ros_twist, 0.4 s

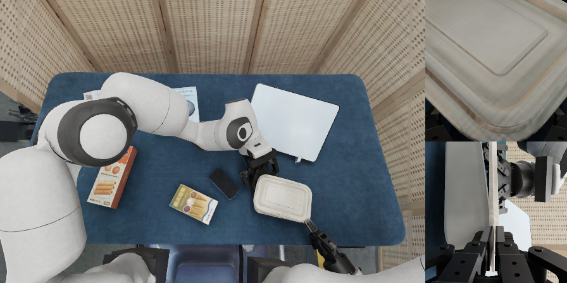R 197 -317 77, 83 56 -2, 3 -1 100, 4. L 323 -186 23, -67 -40 -62, -52 86 0, 69. Camera 145 -5 847, 38 2 -93, 8 -100 1

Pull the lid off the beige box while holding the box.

right_twist: {linear: {x: -0.027, y: -0.024, z: -0.002}, angular: {x: -0.01, y: 0.01, z: 0.00}}
right_gripper: {position: 0.000}
left_twist: {linear: {x: 0.001, y: 0.000, z: 0.000}, angular: {x: 0.00, y: 0.00, z: 0.00}}
left_gripper: {position: 0.069}
